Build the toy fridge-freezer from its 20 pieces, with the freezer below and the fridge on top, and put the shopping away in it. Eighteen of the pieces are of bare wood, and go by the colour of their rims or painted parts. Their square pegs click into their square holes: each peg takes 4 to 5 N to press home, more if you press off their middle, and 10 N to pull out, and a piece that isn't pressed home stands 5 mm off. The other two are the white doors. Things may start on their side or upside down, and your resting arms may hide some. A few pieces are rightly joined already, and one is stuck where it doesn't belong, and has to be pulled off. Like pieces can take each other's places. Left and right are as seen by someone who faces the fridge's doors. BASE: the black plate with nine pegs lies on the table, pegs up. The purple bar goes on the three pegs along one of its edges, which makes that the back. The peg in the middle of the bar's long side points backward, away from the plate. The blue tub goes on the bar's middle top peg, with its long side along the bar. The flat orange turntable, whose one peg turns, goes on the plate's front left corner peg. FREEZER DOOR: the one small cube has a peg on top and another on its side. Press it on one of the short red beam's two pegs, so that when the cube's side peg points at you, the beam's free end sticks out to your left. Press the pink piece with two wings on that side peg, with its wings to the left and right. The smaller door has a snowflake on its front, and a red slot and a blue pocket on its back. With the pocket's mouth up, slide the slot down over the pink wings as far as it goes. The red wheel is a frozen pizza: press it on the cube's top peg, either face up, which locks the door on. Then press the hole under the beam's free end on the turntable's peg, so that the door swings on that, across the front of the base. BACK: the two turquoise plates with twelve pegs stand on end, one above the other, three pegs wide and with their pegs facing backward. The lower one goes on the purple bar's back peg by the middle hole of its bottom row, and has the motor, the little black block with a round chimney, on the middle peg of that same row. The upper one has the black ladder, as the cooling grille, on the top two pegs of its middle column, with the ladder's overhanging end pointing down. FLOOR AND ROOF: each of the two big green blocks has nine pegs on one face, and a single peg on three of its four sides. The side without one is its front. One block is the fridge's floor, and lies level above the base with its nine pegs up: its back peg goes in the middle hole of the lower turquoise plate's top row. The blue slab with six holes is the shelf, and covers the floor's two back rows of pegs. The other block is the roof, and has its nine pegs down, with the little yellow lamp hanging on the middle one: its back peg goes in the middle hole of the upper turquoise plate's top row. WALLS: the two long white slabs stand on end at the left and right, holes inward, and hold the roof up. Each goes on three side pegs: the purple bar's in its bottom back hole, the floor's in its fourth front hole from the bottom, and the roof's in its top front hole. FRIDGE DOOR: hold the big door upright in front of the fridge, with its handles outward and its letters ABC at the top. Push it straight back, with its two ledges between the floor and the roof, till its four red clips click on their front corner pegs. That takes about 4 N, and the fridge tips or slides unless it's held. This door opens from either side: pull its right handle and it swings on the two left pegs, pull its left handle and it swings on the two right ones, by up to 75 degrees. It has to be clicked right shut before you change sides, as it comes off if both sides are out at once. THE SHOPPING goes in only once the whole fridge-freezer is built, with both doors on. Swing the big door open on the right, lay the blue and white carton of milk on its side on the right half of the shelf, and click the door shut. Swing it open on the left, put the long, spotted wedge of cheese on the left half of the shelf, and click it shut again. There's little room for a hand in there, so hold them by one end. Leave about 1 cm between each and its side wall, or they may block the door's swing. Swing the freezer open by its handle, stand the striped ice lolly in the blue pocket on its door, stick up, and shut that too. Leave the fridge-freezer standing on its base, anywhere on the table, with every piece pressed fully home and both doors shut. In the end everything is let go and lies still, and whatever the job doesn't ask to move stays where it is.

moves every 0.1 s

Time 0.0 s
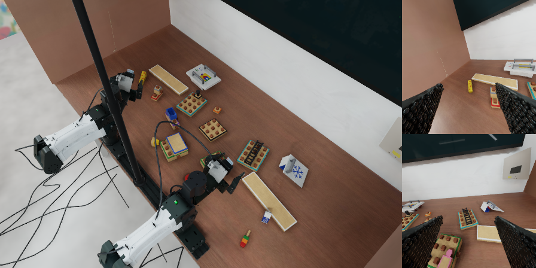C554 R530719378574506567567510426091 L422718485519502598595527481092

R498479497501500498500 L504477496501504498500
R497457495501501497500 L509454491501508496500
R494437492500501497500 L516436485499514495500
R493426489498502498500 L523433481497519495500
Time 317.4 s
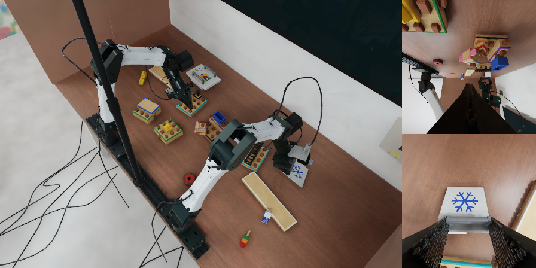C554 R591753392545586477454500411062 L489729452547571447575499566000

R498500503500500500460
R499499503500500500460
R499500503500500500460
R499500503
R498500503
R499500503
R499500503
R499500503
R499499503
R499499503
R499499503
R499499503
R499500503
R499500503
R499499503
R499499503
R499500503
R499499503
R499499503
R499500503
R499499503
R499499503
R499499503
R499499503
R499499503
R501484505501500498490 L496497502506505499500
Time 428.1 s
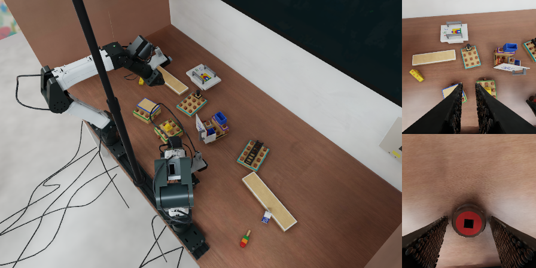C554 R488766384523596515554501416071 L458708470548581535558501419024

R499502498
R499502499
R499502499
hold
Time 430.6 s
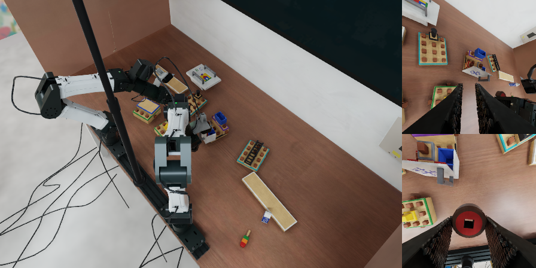C554 R492739410522597513550500413051 L471722455577563510553446435024

R511475544503502500490 L511513475482500491500
R512477544503502500490 L511513475483500491500
R514480543503502500490 L510515475483500492500
R515482544503502500490 L509516475482499493500
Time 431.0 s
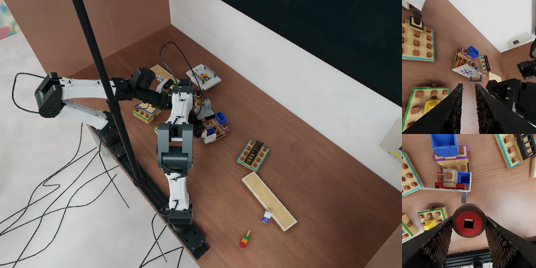C554 R496733424523596513547501412051 L476726449585552503545430444024

R516484543502503500490 L509517476482499494500
R517490541502502500490 L505514482486500498500
R517495537502502500490 L502511488490501501500
R515498531 L501506491494501502500
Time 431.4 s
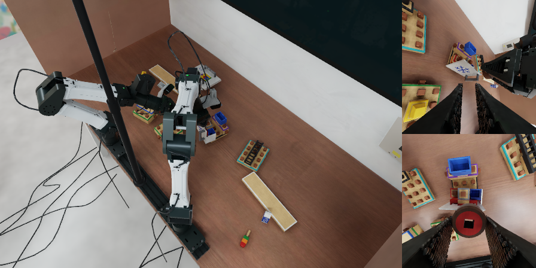C554 R502732436523596513544501410051 L477729446588548500542423453024

R513498526502501500490 L501504492496502501500
R509496520 L501504492497502501500
R506499513501501500490 L501503493497503501500
R504502509 L501501493498503501500
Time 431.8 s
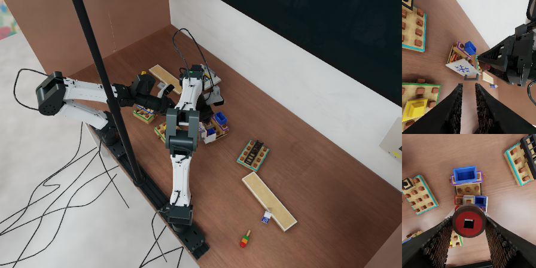C554 R504733441523596513543501410051 L477730445588548499542422454024

R503504508 L502501493498503500500
R504505507 L502500494
R504505506 L501500494
R504507506 L501500494
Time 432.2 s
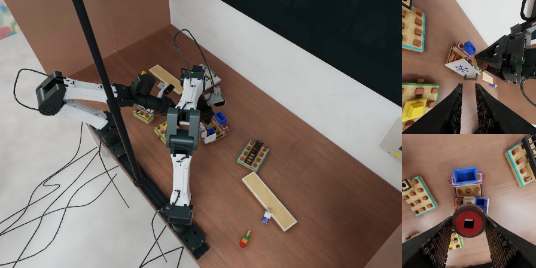C554 R505735442524596513543502410051 L477729445588548499542422454024

R503510504499500500490 L501500494
R502511502 L501499494
R501509501 L501499494
R501506501 L501499494
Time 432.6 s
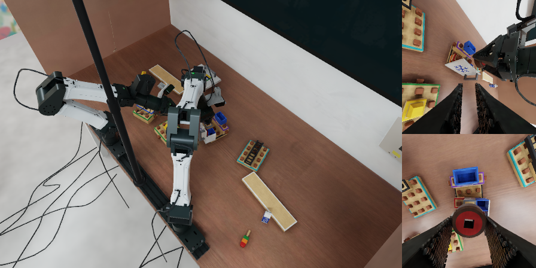C554 R506736443524596512543501410051 L477729445588548499542422454024

R501504501 L501499494
R501504501 L501499494
R501504501 L501499495
R501504501 L502498496
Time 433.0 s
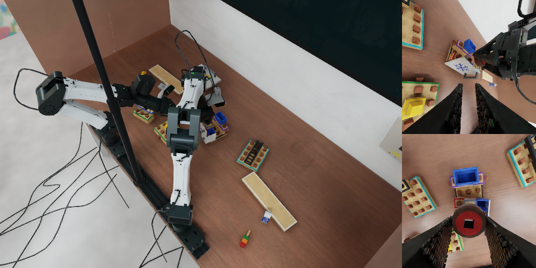C554 R506737443524596512543501410051 L477730444587548497542421455024

R501504501 L502498498
R501503501 L502498499
R500501500 L502498499
L502498499
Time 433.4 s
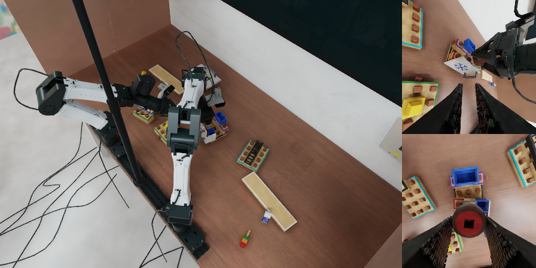C554 R506738443523597511543500410051 L477730444587548497542421455024

L502498499
L502498499
L502498499
L501498500
L501498501
L501498501
L501498501
L501498501
L501498501
L501498501
L501498501
L501498501
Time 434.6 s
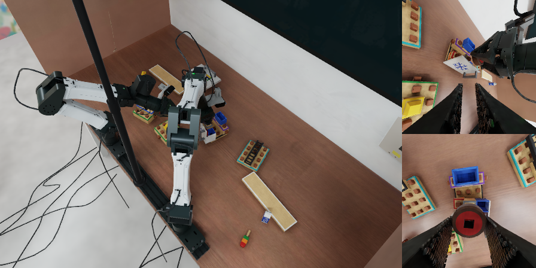C554 R506738443523597511543500410051 L477730443587548496541421455024

L501498501
hold
hold
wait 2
R501500500502493499490
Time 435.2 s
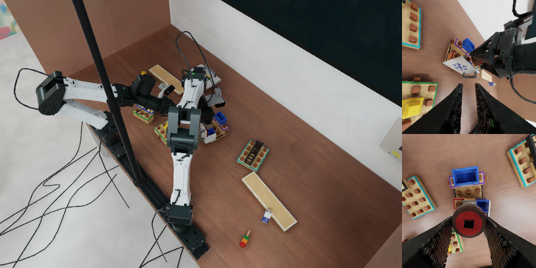C554 R506738443524596512543501410051 L478729443588548496541421455024

R502501500503485498490
R502501497501487499490
R503494498502491499490
R502492502503495500490
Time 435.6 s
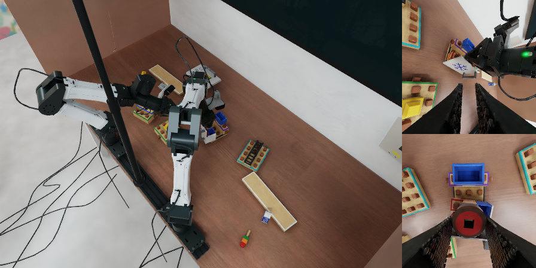C554 R507743443523596513553499415051 L478729443588548496541421455024

R502493501503497500490
R502495501
R502494501
R501493501
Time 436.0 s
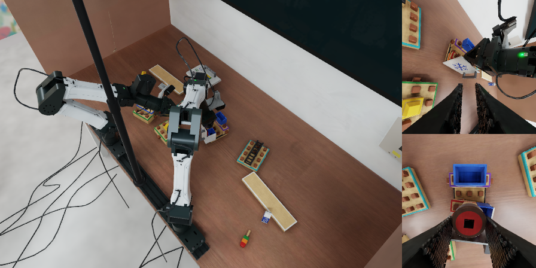C554 R507744443523596515554500416051 L478729443588548496541421455024

R501495500
R501495500
R500494499
R500494499
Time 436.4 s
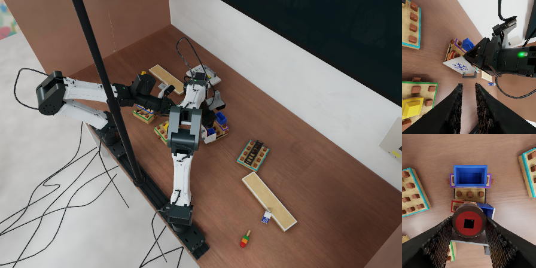C554 R507744443523596515554500416051 L478729443588548496541421455024

R500494499
R500494499
R500494499
R500494499
R500495500
R500495501
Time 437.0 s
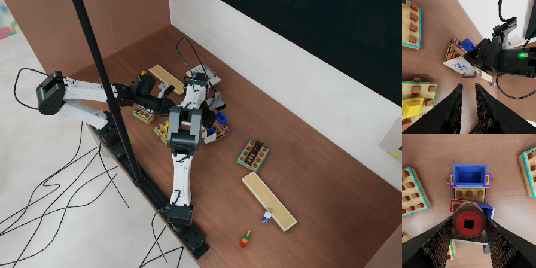C554 R507744443522596515554501416051 L478729443588548496541421455024

R500495501
R501495501
R501495501
R501495501
R501495501
R501495501
R501496501
R500497501
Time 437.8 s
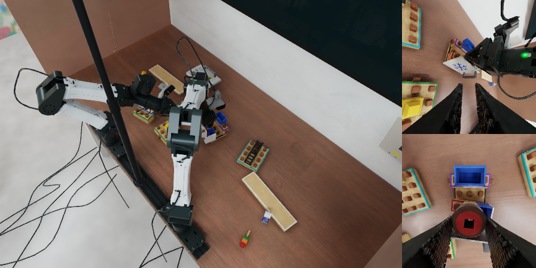C554 R507743443522596516555502416051 L478729443588548496541421455024

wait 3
R501500500499501500490
R501502500498502501490
R502502500
R503501502
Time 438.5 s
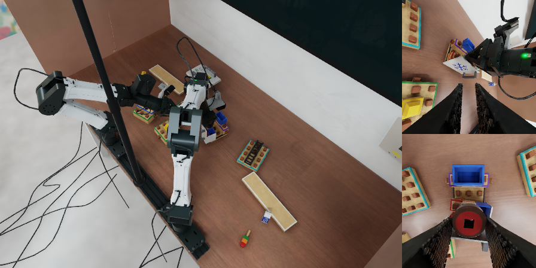C554 R507743442522596515554501416051 L478729443588548496541421455024

R502501504
R500502505
R499502505
R499502505
R499503505
R500503505
R501503504
R502504503499501499490
R500504504499501500490
R499505504500501501490
R499505505
R500506503
R500506502
R500506502
R500506502
R500506502
R500506502
R500506502
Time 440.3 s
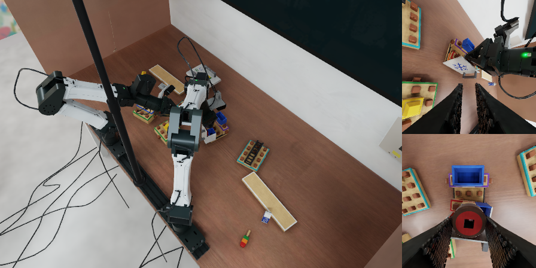C554 R508743442521597515554501416051 L478729443588548496541421455024

R500506502
R501504502
R500502502
R500502502
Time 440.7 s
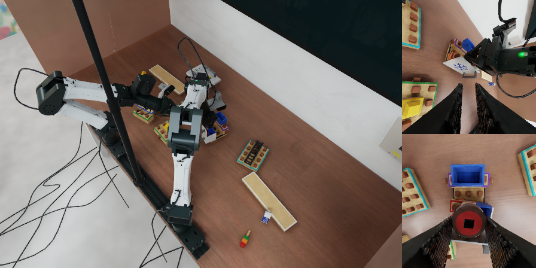C554 R508744443521597515553501415051 L478729443588548496541421455024

hold
R500502501
hold
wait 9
R500498499
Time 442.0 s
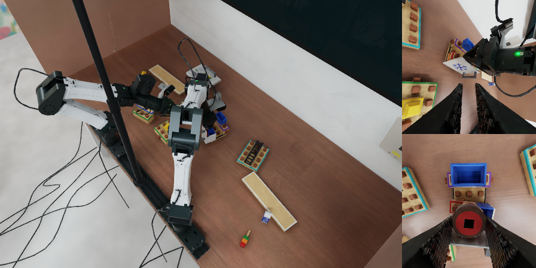C554 R507745443521597514553501415051 L478729443588548496541421455024

R500497500
R500497500
R499508496498500501490
R497519493496500502490
R496523491494500503490
R494526488493500504490
R493527486492500504490
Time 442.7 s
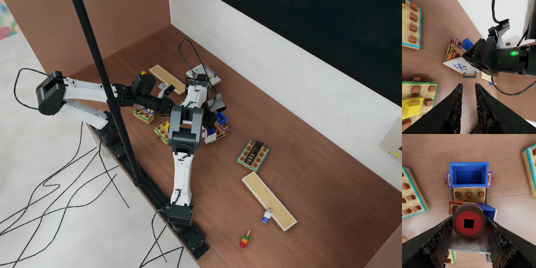C554 R508747443521597513553500415051 L478729443588548496541421455024

R493528485492500504490
R493527485491500504490
R493527484491500504490
R493527485492499504490
R493527485492499504490
R496518488494500502490
R498510492497500500490
R500504495499500500490
R500499498500500499490
R500499498
R500499498
R500499498
R500499498
R500500498
R500500498
R500499498
R500500498
R497494498500499500521
R495488498500499500521
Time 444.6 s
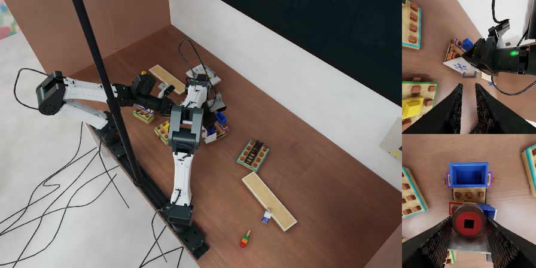C554 R508747443521597513553500415061 L478729443588548496541421455024

R495488498501499500518
R496488500
R497489500
R497489500
R497489500
R498489500
R498489500
R498489500
R498489500
R498489500
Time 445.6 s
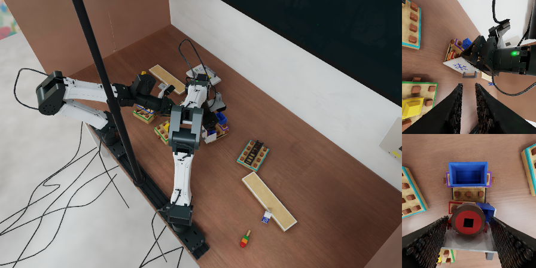C554 R508746443521597513553500415070 L478729443588548496541421455024

R498489500
R499490501
R499494501
R499498501
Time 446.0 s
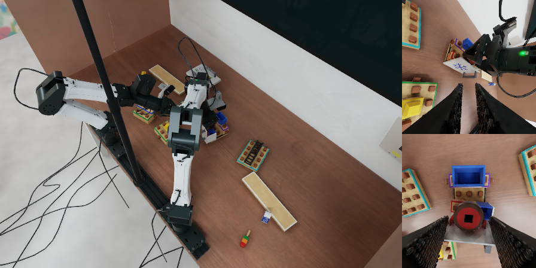C554 R508744443521597515553502415070 L478729443588548496541421455024

hold
hold
R498493500 L501485502501499498500
R498485499 L502470503502499497500
R498482501 L504463504503499495500
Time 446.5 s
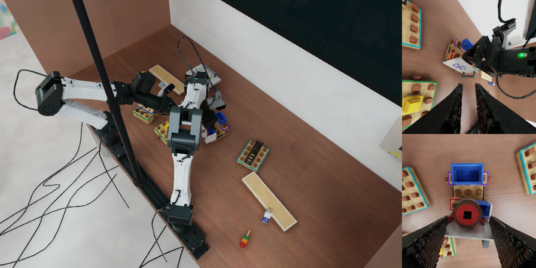C554 R507742442521597513553500415070 L478725444587548496542421455024

R502478500502502500500 L502459503503499495500
R504477496502504501500 L498463501502499497500
R512488485501510504500 L498472500
R518499476501516506500 L500482501501499497500
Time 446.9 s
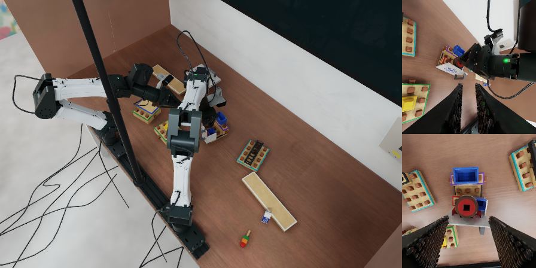C554 R507735440519597514549503413070 L478715444589546497539421453024

R519507475500515506500 L500494501
R521516467498518507500 L499498501
R520520465498520509500 L500497501
R524520462499523510506 L500497501
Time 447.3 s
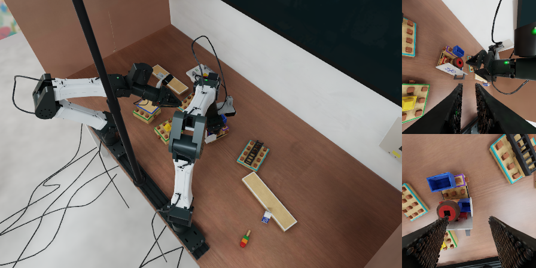C554 R513736432516598511534505406070 L478714444589546497540421453024

R526518462500524510506 L500497501
R525517462501524510506 L500498501
R524518462501524511500 L500498500
R523519462500524511500 L500498501
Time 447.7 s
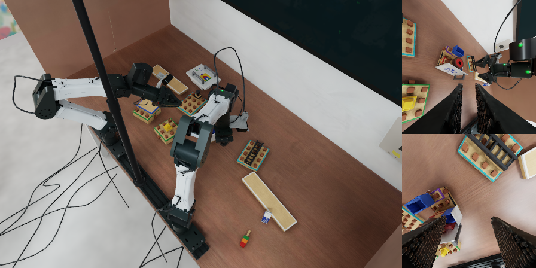C554 R523739420510599510508509401079 L478714444589546497539421453024

R522519462500524511500 L500498501
R521519462501524511500 L500498501
R521518462501524511500 L500498500
R521518462501523511500 L500498500
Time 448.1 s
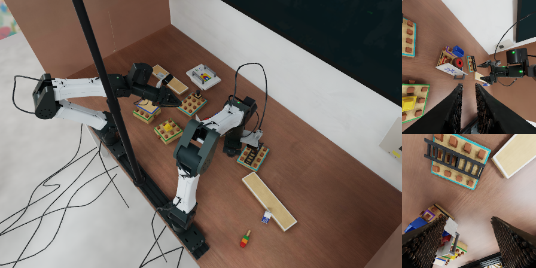C554 R533742407502599510477510403079 L478714444589546497539421453024

R520518463501523511500 L500498501
R519521463501523512500 L500498501
R519522464501523512500
R510519475500516509500 L500498500
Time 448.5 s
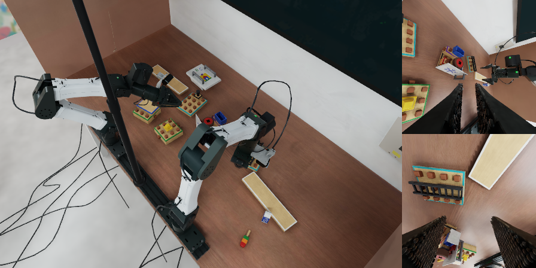C554 R542745396497599512453509412079 L478714444589546497540421453024

R510520474500516510500 L500498500
R512523471500518511500 L500498500
R520523464501521512500 L500498501
R520524465500521512500 L500498501
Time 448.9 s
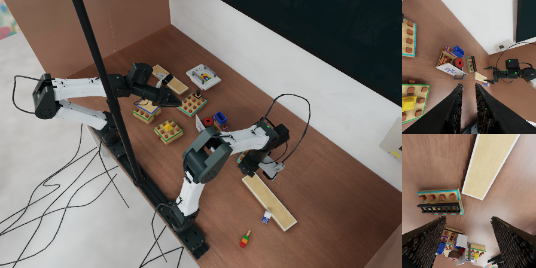C554 R549746388494598517436509424079 L478714444589546497540421453024

R512523476500515511500 L500498500
R509520482501513510500
R510518484501512509500
R511517483501512508500 L500498501
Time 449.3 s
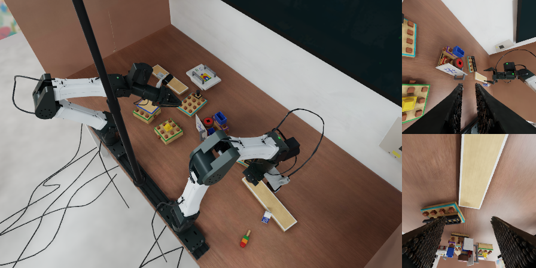C554 R554749381491598519425506434079 L478714444589546498540421453024

R510516485500510507500 L500498501
R506514489500508507500
R504516493500506506500 L499501500
R502518495500504505500 L499503500499500501500
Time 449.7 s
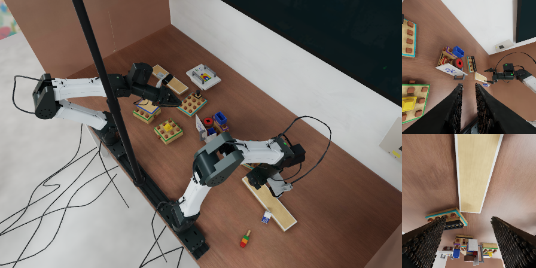C554 R556750379489597521420504440079 L478714444589546498540421453024

R502520496500504504500 L499506499
R501521496500504504500 L499507499
R500524495500504505500 L498509499499500502500
R497524494499504506500 L498510499498500503500
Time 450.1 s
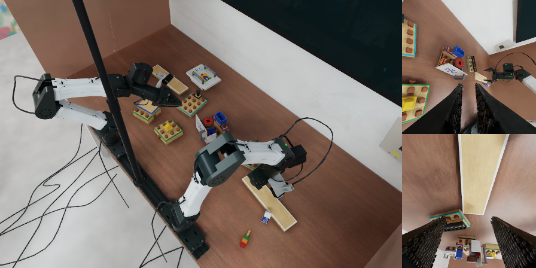C554 R558751379491597522419506442079 L478714444589546498540421453024

R494523493499503507500 L498510499499500503500
R493521493499502506500 L499510499
R493521493499502506500 L499509500
R492521493498501506500 L499509500
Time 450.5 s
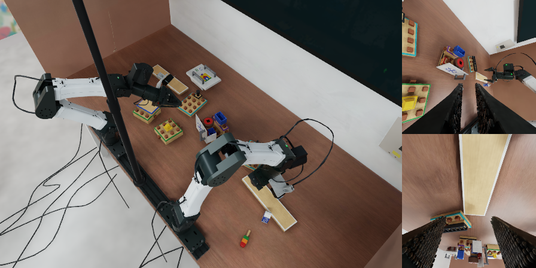C554 R558751379492597523418506443079 L478715444588547498540421454024

R491521493498501507500 L498508500
R491521493498501507500 L498508499
R491521493498501507500 L499507499
R491520493498501506500 L499508499
R491520493498501506500 L498507500
R493517494499501505500 L498508500
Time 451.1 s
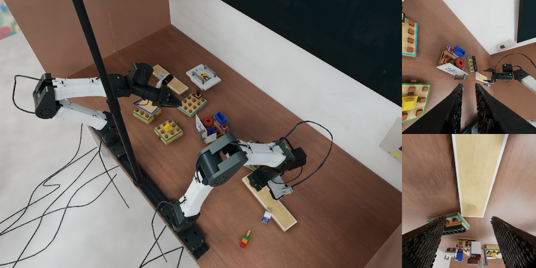C554 R557753378489597522418504443079 L478715444588547498541421454024

R495513496499501504500 L499507500
R495513496499501504500 L499507499
R495513496499501504500 L499507499
R495513496499501504500 L498507499
R495513496499501504500 L498507500
R495512496499501504500 L499507500
R495510496499500503500 L499507499
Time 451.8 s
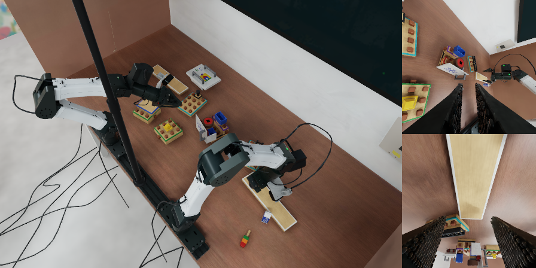C554 R557755378487597521417502444079 L478715444588547498541421454024

R497506498 L499507499
R499503499 L498507499
R499503499 L498507500
R499503499 L499507500
R499503499 L499507499
R499503499 L499507499
R499503499 L498507500
R499503499 L498507500
R499502499 L499507499
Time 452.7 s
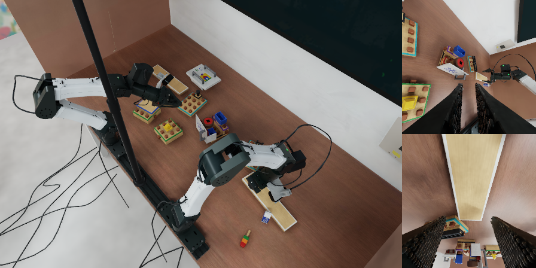C554 R556756377487597521417501444079 L478715444588547498541421454024

R499502499 L499507499
L498507499
L498507500
L499507499
L499507499
L499507499
L498507500
L498507500
L499507499
L499507499
L499507499
L498507500
L498507500
L499507499
L499507499
R498500502 L499507499
R496501504 L498507499
R494502505 L499507499
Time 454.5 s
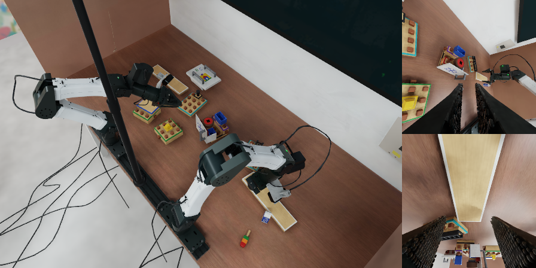C554 R556757377486597521417501444079 L478715444588547498541421454024

R494503506 L499507500
R495501505 L498507500
R496498505 L498507500
R498497505 L499507499
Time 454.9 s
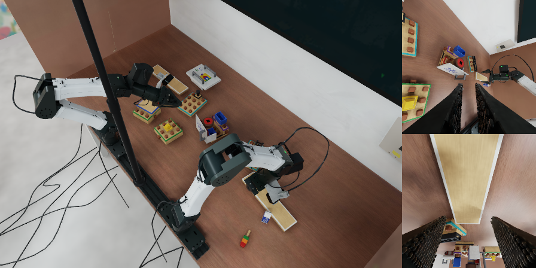C554 R555759377486597521417500443079 L478715444588547498541421454024

R499496505 L499507499
R499496505 L499507499
R499496505 L499507499
R499496505 L499507499
R499496504 L498507500
